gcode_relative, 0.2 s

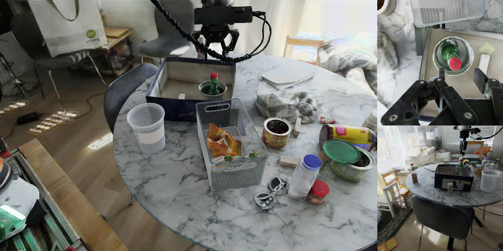R 662 -166 232, 0 0 -100, -65 76 0, 50. Camera 133 -579 569, 51 53 -68, 69 -73 -6

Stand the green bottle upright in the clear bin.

G91 G1 X0.5 Y-0.1 Z-7.5 A0.1 B-0.1 C0.0 S49.6
